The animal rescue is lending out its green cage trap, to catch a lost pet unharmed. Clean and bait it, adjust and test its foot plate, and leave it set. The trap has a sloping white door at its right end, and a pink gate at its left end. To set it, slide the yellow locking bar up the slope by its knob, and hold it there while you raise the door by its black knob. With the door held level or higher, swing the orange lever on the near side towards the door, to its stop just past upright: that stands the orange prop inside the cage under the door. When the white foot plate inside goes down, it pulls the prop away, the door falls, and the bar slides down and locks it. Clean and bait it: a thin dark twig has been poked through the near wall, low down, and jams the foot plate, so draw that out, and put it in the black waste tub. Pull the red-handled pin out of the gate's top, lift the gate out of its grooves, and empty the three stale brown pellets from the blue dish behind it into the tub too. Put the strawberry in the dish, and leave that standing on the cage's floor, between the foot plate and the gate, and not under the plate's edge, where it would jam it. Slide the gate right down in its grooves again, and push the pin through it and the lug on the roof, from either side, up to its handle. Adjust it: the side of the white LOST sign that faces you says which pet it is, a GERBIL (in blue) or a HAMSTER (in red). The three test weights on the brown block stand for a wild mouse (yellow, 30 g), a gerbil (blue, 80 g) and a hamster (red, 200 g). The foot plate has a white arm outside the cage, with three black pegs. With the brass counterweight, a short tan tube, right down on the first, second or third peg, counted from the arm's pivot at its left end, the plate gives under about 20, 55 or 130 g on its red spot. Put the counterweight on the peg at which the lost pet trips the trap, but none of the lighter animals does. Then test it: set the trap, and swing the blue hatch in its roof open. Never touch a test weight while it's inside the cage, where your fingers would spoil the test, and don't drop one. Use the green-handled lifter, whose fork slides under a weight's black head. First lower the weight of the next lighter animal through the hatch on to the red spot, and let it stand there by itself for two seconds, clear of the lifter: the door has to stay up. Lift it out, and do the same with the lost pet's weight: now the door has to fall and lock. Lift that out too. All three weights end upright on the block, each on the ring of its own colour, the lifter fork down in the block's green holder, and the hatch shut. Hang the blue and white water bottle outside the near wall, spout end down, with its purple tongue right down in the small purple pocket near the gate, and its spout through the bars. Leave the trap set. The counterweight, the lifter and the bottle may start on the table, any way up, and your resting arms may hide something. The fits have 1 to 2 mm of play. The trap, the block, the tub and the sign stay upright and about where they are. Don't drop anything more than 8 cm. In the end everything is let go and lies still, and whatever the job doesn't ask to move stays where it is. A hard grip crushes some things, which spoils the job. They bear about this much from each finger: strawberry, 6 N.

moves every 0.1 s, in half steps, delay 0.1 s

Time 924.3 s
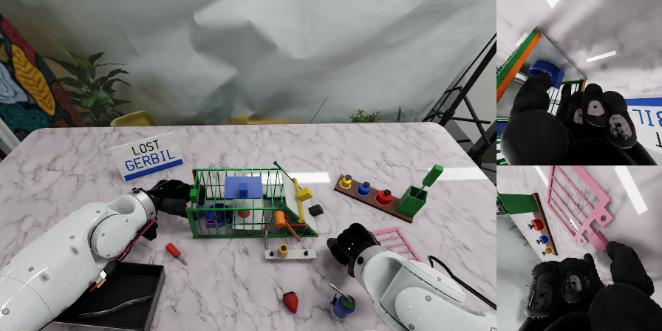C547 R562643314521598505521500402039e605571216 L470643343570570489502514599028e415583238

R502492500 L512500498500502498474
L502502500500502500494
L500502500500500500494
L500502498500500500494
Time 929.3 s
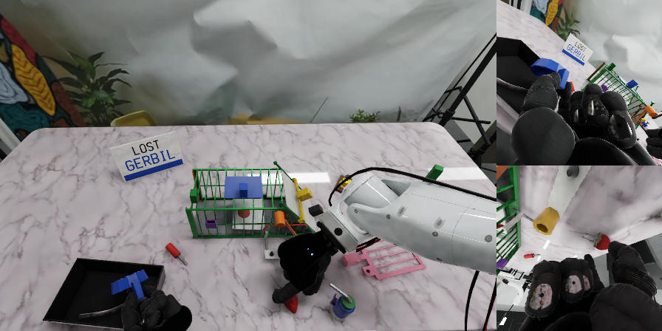C547 R524641295504594466599501515043e592553261 L451629287424518563565530570009e391571221

hold
hold
hold
hold
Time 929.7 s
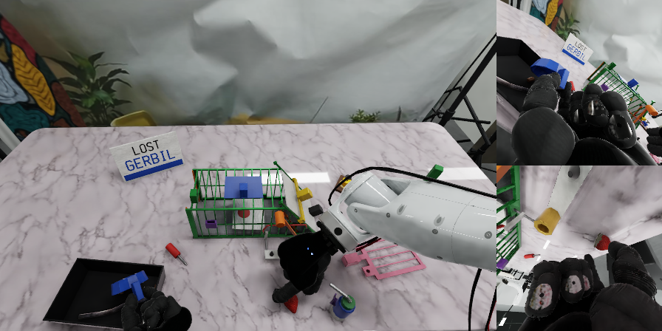C547 R525641295505594466599500515043e591552262 L451630287425518563565530570009e391571221

hold
hold
hold
hold
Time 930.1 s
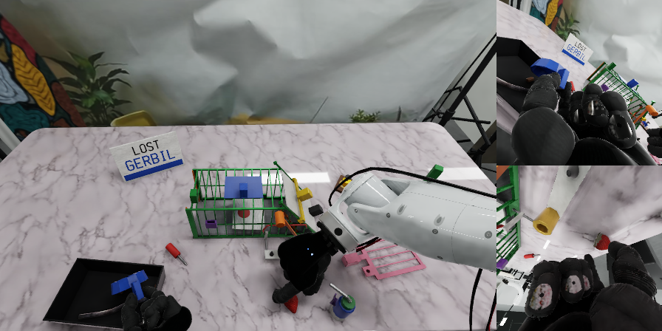C547 R525641295505594466599500515043e591552262 L451630287424518563565530570009e391571221

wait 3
R499512496
R501524490502502498500
R502530486
R502528484
R502530486
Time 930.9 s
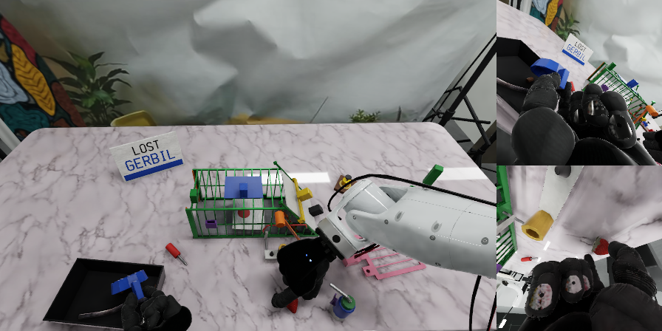C547 R525645294505594467599499514043e591554261 L450630287424518563565530570009e391571221

R502532484
R502520488500500498479
R501508494500500498479
R500500498500500500491
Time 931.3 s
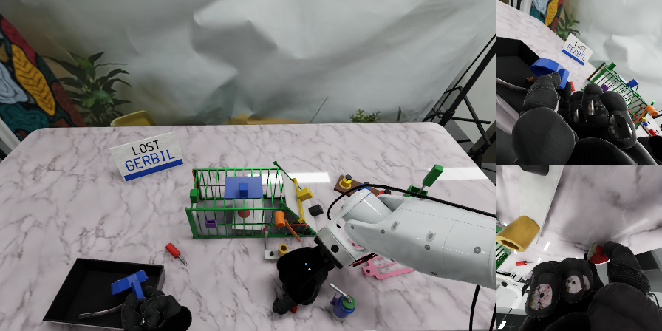C547 R525650292506594467599499514029e590556260 L450630287424518563565530570009e391571221

hold
hold
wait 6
R500484500 L497496506491494493494
R500468500 L496492513482488488494
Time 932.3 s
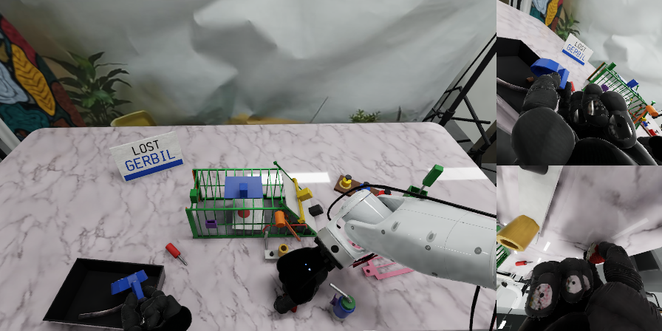C547 R525649292506594467599499514023e591555260 L450630287424519562565531570009e391571221

R501460504 L493478525473480480494
R501462504 L490474532464476473494
R501476504 L488464542463472465494
R501490504 L484464545461470463494
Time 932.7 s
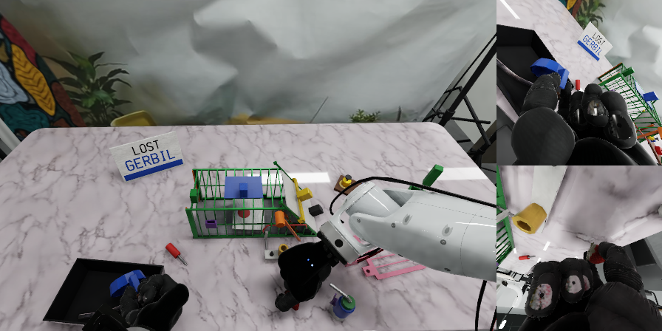C547 R525643292506594467599499514023e594552260 L449629290421545542560539570009e389569223

Re495488511 L476466546463468463494
Re495486511 L472468546466468460494
L464474543468468458494
L457478540468468458494
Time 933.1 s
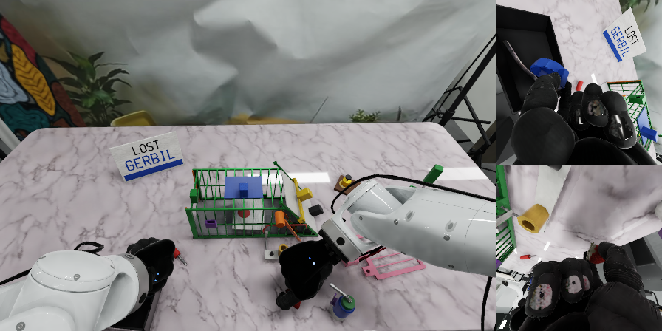C547 R525642292506594467599499514023e594551260 L446625296434575507557543570009e387565226

L450484535470466456494
L450488529473466453494
L444494522475466453494
L444502516475466453494
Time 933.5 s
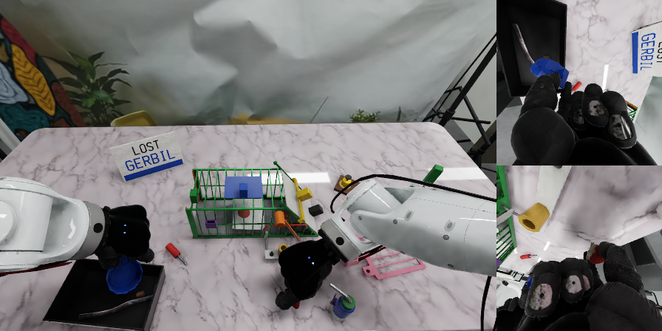C547 R525642292506594467599499514023e594550261 L440622302466591477556539573009e383558225

L447506509478470459494
Re495490509 L452508507483474464494
Re495488511 L466508503488482473494
L474508500490486483494
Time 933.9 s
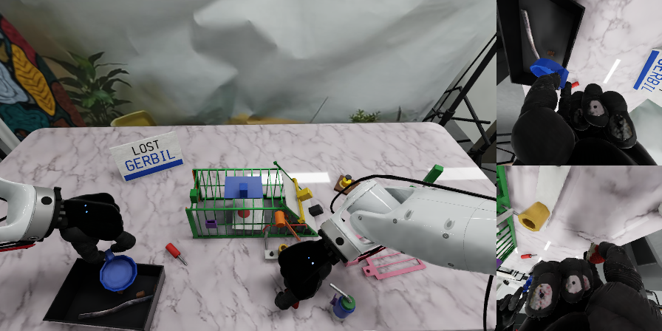C547 R525642292505594467599499514023e594550261 L432623304501592461553533578009e379553223

L488506498495494493494e494488501
L492504499e494488503
L494502499
hold
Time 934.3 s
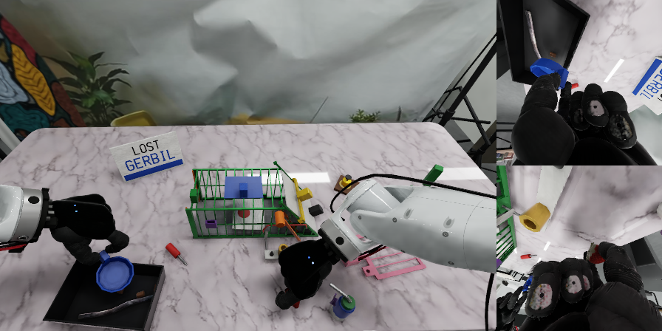C547 R525642292506594467599499514023e594549262 L430623303507590458552533579009e379552222

hold
hold
hold
hold
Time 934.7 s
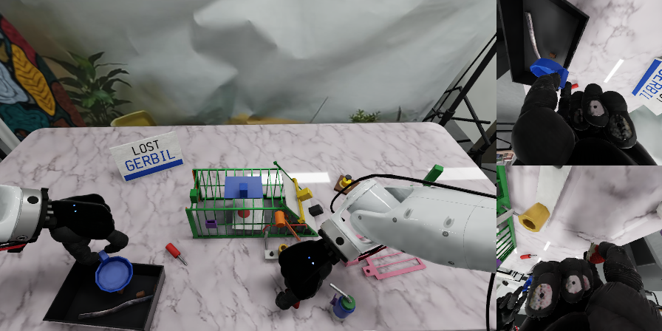C547 R525642292506594467599499514023e594549262 L430623303507591458552533579009e379552223

hold
R478500505498510502500 L521494519496488499494
R457500510499520504500 L544488540492476497494
R425496512499534508500 L571482563493464493494
R405494513498542512500 L581480578493456491494
R395488515496546515500 L566494570498452486494
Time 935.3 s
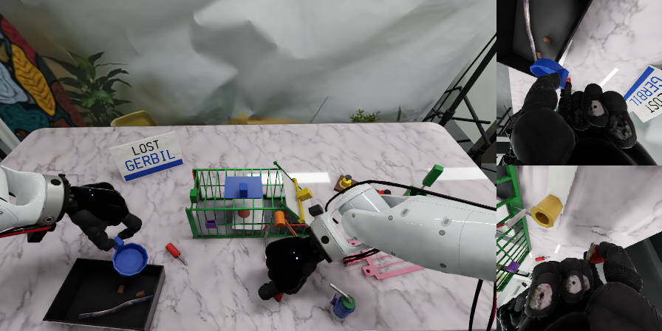C547 R514642296496594467600502495023e593552260 L437622312517588455534537586009e383558227

R393488515496548515500 L549506560506452483494
R389482513494546515500 L508528531512452482494
R389482511492546515500 L485540510516454482494
R389480515492546515500 L461552483518456481494
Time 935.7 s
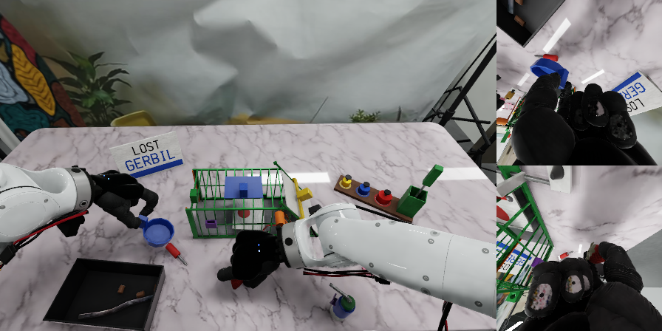C547 R494639301476592470591511460023e591560256 L443623324541587472505528596009e387565227

R389478515492546513500 L451554470520456481494
R391478517492548513500 L448554459517456479494
R393476517490548516500e439558480 L455550454515456476494
R399478516488546516500e432558477 L468538456511458476494
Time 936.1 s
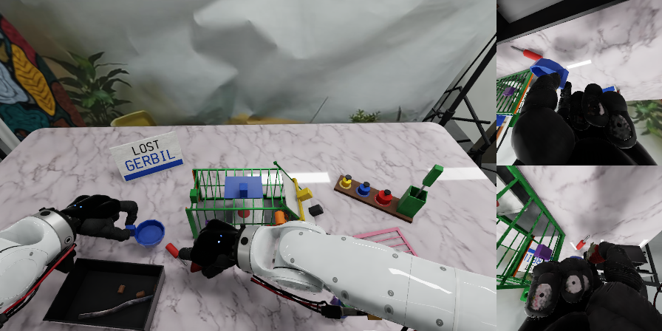C547 R473635307459588478570515430023e582569254 L433631321558581502477514596009e385565213

R404480519488546518500 L480530458507460477494
R410484522488548516500 L494516471505472481494
R416486524486548514500 L499512478502480486494
R421486525486548516500 L501504490501490492494
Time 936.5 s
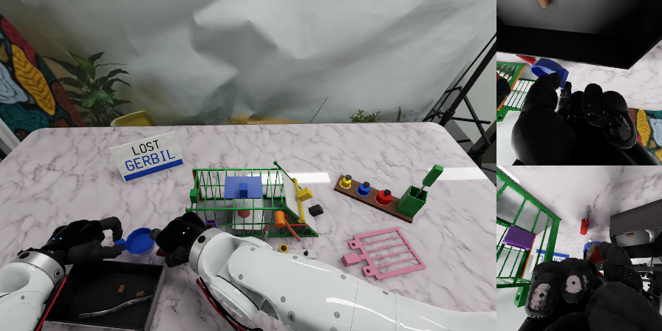C547 R456632313444582489540515410023e567579251 L429636315566572522456513589009e388568202

R425488529488548516500 L503500495
R437494525488544514500 L504496499
R442496522487538512500 L504496501e507506493
R462498517491528509500 L504498499e507506493
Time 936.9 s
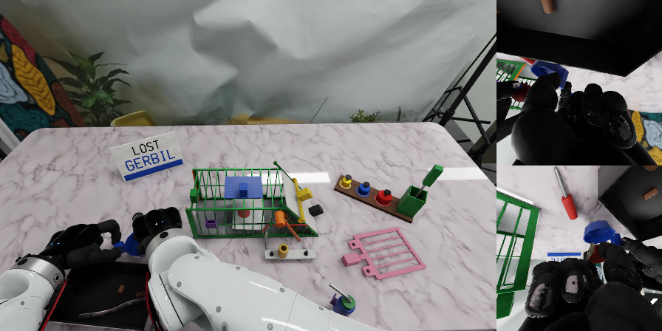C547 R444630319435576503507509401023e549583248 L429636314566571524454514588009e389568201

R473498512495520507500 L504498499
R489502506496510503500
R494502501
hold
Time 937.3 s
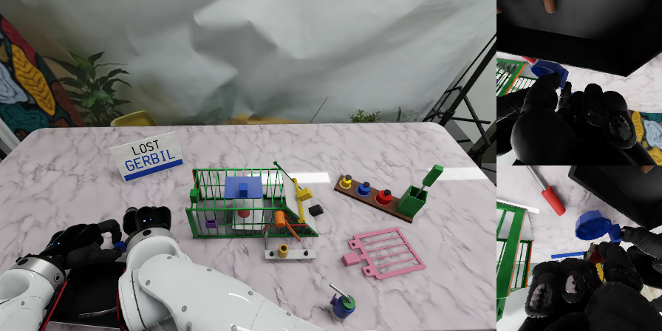C547 R439630321433574508495506400023e540583246 L429636314567570524454514587009e389569200

hold
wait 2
R502510502
R502522502502502502500
R502530500
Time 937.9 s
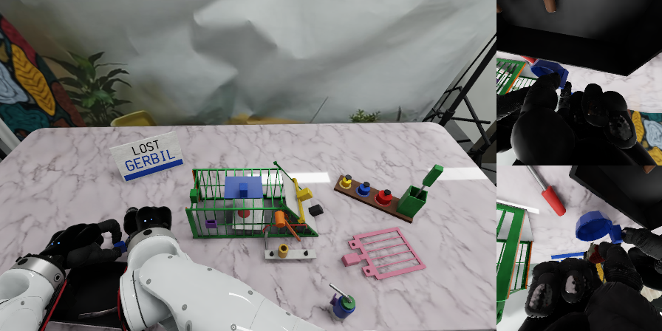C547 R439631321433574508495506400023e539583245 L429636314567570524454514588009e389569200

R502534498
R502530500500504500500
R502530502
R500520498500502500516
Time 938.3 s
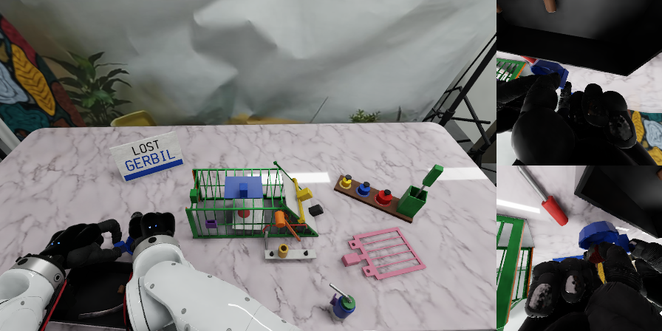C547 R440636322433573510493507401023e537583244 L429636314567570524454514588009e389569200

R502508498500500500516
R502502500500500500509
R504502501
hold
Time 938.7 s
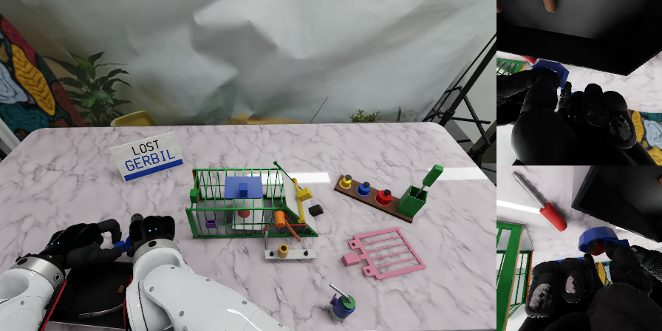C547 R439638321433573510493507400037e536584243 L429636314567570524454514587009e389569200

hold
hold
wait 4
R499476494 L514502526500512500494
R500452486 L528504555500524500494
